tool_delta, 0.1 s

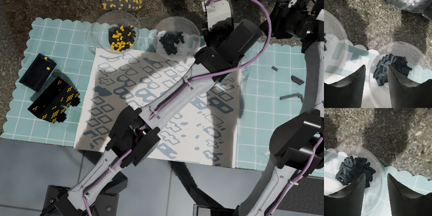R 333 641 419, -25 63 74, 97 19 16, 34. L 176 648 389, 2 47 88, 94 -30 14, 33. Camera 771, 0 97 23, 100 0 0

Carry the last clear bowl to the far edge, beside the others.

R493491462501495503499 L516500465501498502501
